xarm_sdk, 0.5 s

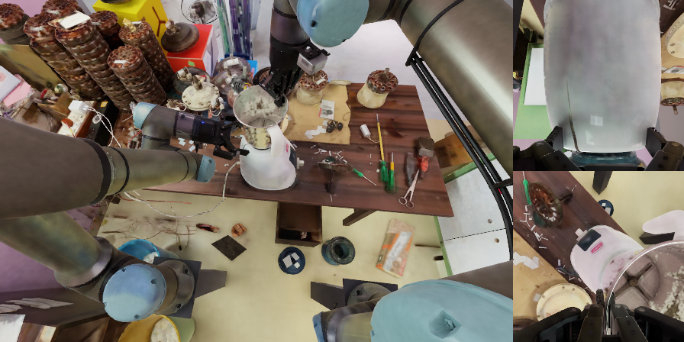R 485 12 338, -8 7 -99, -71 70 11, 5. L 439 94 210, 5 -94 -34, 100 5 0, 88. Camera 77 10 773, 42 8 -91, 10 -99 -4
right.set_servo_cartesian([484.7, 12.4, 337.6, 173.7, -0.3, -134.5])
right.set_gripper_position(49)
left.set_servo_cartesian([438.8, 94.0, 209.8, 179.3, 70.0, 92.2])
left.set_gripper_position(850)

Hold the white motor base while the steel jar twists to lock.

right.set_servo_cartesian([483.9, 12.4, 318.7, 173.7, -0.2, -134.3])
right.set_gripper_position(0)
left.set_servo_cartesian([438.6, 94.1, 206.8, 180.6, 69.7, 93.5])
